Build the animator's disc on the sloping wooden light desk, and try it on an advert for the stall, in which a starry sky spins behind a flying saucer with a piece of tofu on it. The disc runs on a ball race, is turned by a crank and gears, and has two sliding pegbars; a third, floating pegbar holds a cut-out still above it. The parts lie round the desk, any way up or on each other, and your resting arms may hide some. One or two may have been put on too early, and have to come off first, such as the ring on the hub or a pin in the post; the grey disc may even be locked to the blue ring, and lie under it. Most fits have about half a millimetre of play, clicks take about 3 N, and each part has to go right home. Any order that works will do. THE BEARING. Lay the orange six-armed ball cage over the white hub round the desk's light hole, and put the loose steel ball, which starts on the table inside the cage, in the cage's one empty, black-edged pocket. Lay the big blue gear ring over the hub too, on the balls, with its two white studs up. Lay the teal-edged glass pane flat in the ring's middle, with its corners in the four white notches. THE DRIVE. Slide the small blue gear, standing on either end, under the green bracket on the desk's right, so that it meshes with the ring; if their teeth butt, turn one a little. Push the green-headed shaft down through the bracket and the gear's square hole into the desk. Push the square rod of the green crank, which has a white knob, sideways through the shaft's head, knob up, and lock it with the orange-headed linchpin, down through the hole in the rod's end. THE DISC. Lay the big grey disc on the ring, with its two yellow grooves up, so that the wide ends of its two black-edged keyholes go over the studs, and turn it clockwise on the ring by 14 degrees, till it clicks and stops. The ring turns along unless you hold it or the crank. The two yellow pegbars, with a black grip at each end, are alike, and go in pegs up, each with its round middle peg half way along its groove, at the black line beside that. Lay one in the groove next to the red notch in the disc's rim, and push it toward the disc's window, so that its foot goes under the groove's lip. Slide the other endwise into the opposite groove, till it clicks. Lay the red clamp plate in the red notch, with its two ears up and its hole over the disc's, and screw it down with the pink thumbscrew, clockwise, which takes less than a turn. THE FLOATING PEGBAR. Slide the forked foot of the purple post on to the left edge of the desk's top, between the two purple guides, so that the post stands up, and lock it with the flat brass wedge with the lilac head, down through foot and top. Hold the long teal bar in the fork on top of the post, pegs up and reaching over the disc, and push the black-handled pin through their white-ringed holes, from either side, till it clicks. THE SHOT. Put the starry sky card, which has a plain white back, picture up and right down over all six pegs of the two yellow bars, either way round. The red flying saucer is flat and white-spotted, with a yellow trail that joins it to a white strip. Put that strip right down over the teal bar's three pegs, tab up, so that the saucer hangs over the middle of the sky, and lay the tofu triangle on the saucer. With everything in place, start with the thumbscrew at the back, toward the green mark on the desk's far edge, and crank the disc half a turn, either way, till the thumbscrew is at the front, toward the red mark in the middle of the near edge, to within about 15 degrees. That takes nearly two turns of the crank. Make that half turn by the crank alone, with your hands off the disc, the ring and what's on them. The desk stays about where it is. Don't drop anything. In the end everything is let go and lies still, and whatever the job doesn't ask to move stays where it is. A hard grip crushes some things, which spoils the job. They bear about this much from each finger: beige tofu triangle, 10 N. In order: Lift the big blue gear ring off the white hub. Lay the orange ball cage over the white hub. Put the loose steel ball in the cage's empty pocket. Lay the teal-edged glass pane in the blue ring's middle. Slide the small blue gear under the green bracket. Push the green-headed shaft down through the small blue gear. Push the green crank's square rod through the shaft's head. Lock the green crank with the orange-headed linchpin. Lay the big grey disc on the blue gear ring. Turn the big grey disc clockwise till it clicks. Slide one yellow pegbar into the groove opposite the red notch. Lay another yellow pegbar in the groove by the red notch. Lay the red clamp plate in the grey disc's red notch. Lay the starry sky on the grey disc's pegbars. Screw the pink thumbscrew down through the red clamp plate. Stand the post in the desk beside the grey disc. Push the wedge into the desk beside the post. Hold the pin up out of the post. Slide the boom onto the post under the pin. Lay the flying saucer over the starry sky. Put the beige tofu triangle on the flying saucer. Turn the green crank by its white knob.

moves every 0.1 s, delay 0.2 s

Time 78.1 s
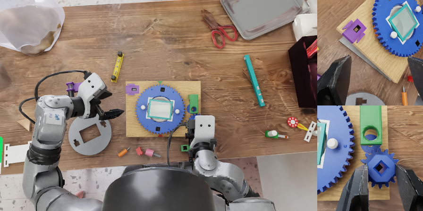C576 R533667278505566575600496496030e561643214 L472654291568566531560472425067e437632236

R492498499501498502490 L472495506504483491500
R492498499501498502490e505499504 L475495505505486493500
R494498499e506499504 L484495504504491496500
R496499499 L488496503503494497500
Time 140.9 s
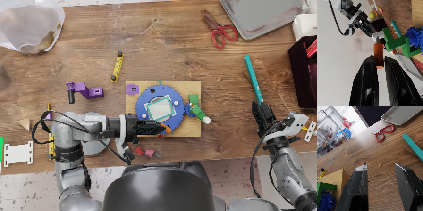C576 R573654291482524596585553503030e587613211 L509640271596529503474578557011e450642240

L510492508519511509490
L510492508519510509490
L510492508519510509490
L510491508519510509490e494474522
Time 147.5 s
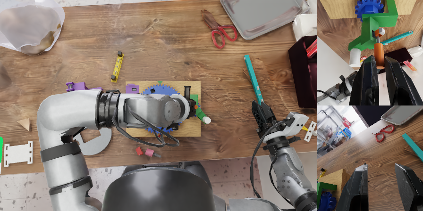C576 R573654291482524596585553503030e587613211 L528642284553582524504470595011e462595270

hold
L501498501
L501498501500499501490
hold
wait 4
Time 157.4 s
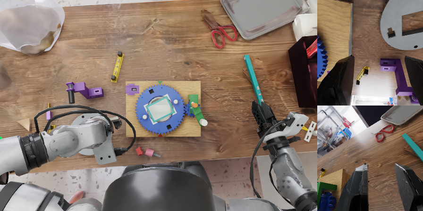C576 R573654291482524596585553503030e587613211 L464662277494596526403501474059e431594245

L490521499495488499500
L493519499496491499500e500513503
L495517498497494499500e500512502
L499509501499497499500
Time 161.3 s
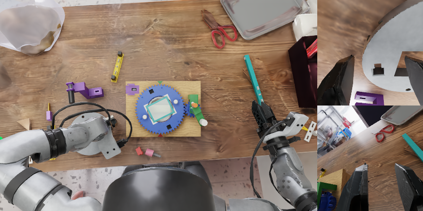C576 R573654291482524596585553503030e587613211 L459683277491598518410500456059e434605251

L498500501500500500460
L499500501500500500460
L499500500500500500460
L499500500500500500461
L499500500500500500461
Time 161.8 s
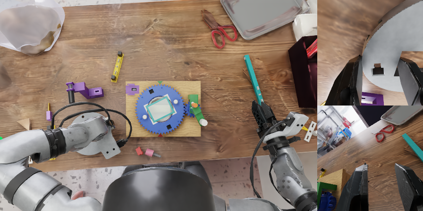C576 R573654291482524596585553503030e587613211 L459683278491598518410500456040e434605251

L500500500500500500461
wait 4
L500487501501501499490
L501474501501502498490
L506465500504506492490
L512464499506509486490
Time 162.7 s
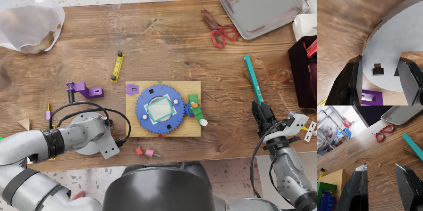C576 R573654291482524596585553503030e587613211 L458679278491598520410501457040e432603248

L514468499507512482490
L517472500508514481490
L516476501508514481490
L515478502509513482490
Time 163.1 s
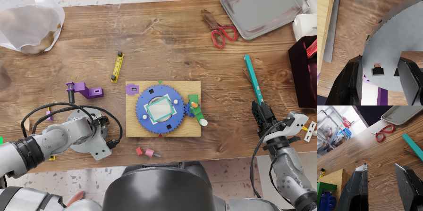C576 R573654291482524596585553503030e587613211 L460668279511595528408521466040e428596239

R490493500502497498500e499500495 L513479503509512482490
R480486500503492496500e500497496 L512479504509511482490
R473480501506486492500 L512479504509511481490
R473479501508482490500 L511479504509510480490
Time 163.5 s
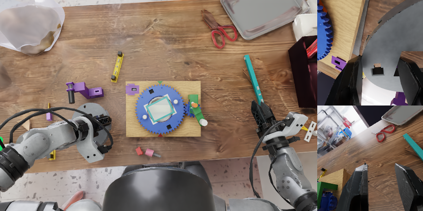C576 R571653290480523595586551506030e587612211 L465660279537587534412544483040e427594232

R475480500509481490537 L510479504509510480490
R477481500509480491537 L510479504509509480490
R479482500509480491523 L510480503508509480490
R480483500509481490505 L510480504508508480490
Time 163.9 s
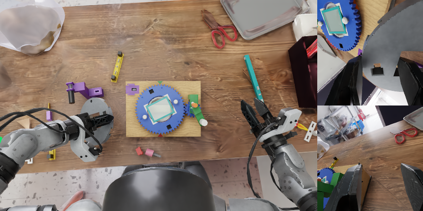C576 R562646290462518591587540529062e588609213 L469654279560571537424565498040e427593229

R482485500509481490500 L510480504508507480490
R482485501509481490500 L511480504508507480490
R483485501509481490500 L510480504509506479490
R483486500508481490500 L510480505509506479490
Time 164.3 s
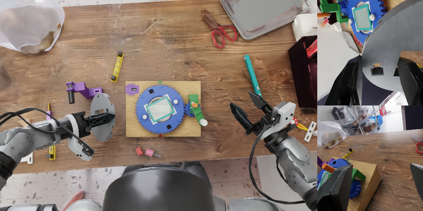C576 R555641291443514581581526553067e589607216 L472648280578551536442581511040e427594230

R484487499508482490500 L510479505509505479490
R485488500508482490500 L510479506509505479490
R485488500509482490500 L509478505509504478490
R485488500508481489500 L509478505509504478490e501515509
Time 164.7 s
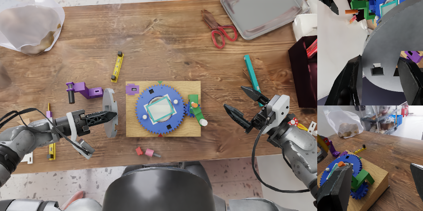C576 R549636290427514567568512572067e589605221 L476641281591527533465591523040e427597234

R485490499507481489500 L509477506509503478490e501516508
R485491499507482490500e500502513 L511472509511503477490
R486492499507482490500e499505513 L512469510513502477490
R486492499507482490500 L510472508510500476490
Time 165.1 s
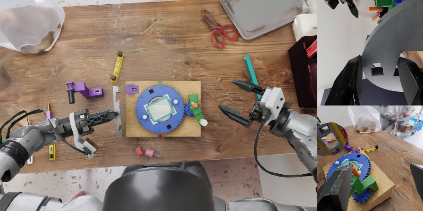C576 R542631290414517549549495587067e590604226 L480636281596501528490594532040e428601238

R487490501508483490500 L509473508509499476490
R487492500507483490500 L510473508509499476490
R486493499506483490500 L510473508509498476490
R486493499506482490500 L510473508509497476490
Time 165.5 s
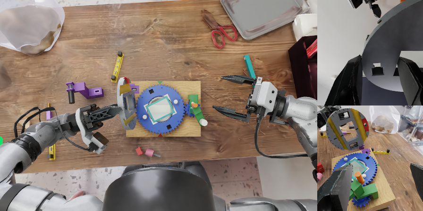C576 R536627290407523530525481595067e589605232 L484629282593473525515590540040e429607242

R486494499506482490500 L510473508509495477490
R486494500507483490500 L511473508508495477490e507523504
R486495500507483490500 L510474507507495479490e507523502
R485495500507483490500 L510474507507495481490
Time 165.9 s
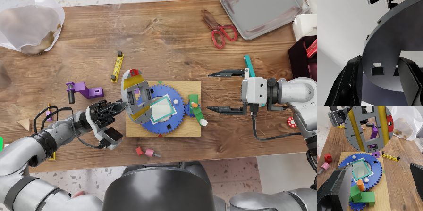C576 R530624289406533509499470595067e587607240 L489623284582448524536580548040e432613245

R484495500506483490500 L509476507507495485490
R483496500506484490500 L508481506504495487490
R484497500505486491500 L507485506503496490490
R485499500505488493500 L508487505502497491490
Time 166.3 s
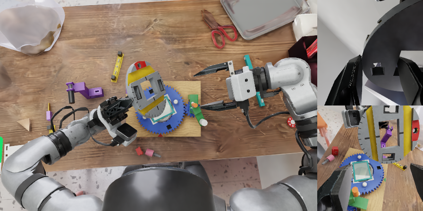C576 R523621289410543492474463589067e583608249 L493617286570433524547569555040e435620246

R484502499504492495500 L504490504502498494490e504512498
R483504499503495497500 L501492503501498496490e501510495
R484504499502497498500 L499492501502499498490
R486502499502498499500e497495506 L500491500503500498490
